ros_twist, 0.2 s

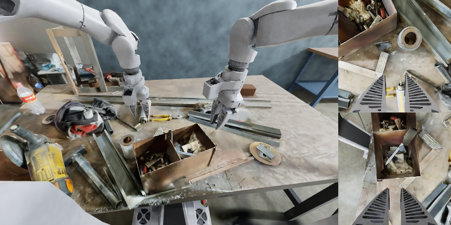R 195 -173 221, -2 5 -100, 95 33 0, 29. L 302 162 176, 10 -2 -100, 10 100 -1, 50. Base. Camera -222 24 620, 78 0 -63, 0 -100 1

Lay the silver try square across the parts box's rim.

right_twist: {linear: {x: 0.063, y: -0.266, z: 0.077}, angular: {x: -0.67, y: -0.24, z: 0.15}}
right_gripper: {position: 0.031}
left_twist: {linear: {x: 0.057, y: -0.195, z: -0.157}, angular: {x: 0.03, y: -0.05, z: -0.94}}
left_gripper: {position: 0.058}
cmd_vel: {linear: {x: 0.000, y: 0.000}, angular: {z: 0.00}}
